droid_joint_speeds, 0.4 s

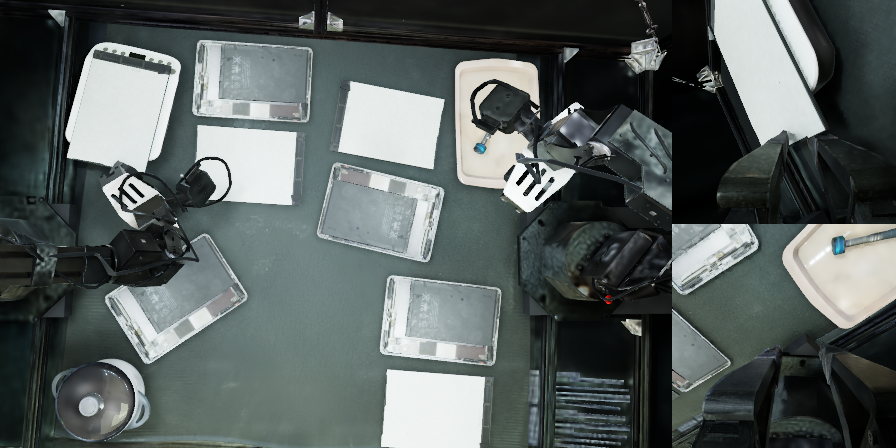R joints -42 -29 42 1 76 0, 125 -319 164, 0 -1 -100, 76 -65 0, 26. L joints -1 19 46 47 73 -69, 149 296 39, 71 45 -54, -45 -29 -84, 13. Camera 6 -12 840, 7 -6 -100, 0 -100 6

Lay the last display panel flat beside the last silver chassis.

[-0.15, 0.35, -0.19, 0.50, -0.09, -0.34, 0.56, -0.14, 0.03, -0.03, -0.06, 0.19, -0.06, 1.00]
